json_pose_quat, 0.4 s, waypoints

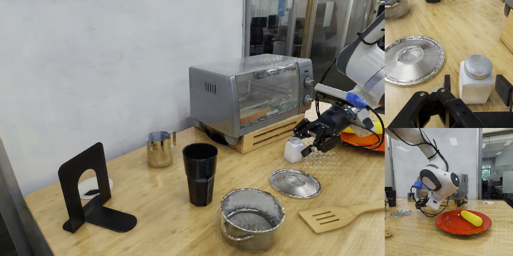R 609 -80 38, 32 81 -50, 93 -37 0, 60. Camera 299 560 396, 71 -58 -41, -64 -77 -2
{"arm": {"position": [0.609, -0.080, 0.038], "rotation": [0.283, -0.717, -0.486, -0.413], "gripper": 0.060}}

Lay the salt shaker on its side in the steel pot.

{"arm": {"position": [0.611, -0.081, 0.038], "rotation": [0.284, -0.714, -0.489, -0.414]}}
